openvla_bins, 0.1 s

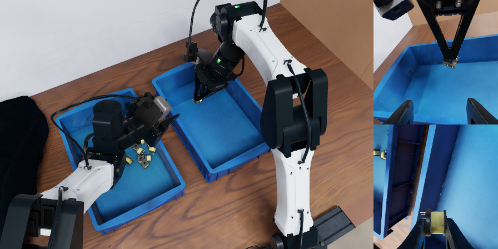R 35 -76 829, -45 60 66, 67 -27 70, 15. L -45 -35 800, 70 -45 55, 63 75 -20, 45. Camera 834, 0 -53 -85

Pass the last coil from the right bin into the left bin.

128 128 128 128 128 128 25 135 124 131 131 133 128 126
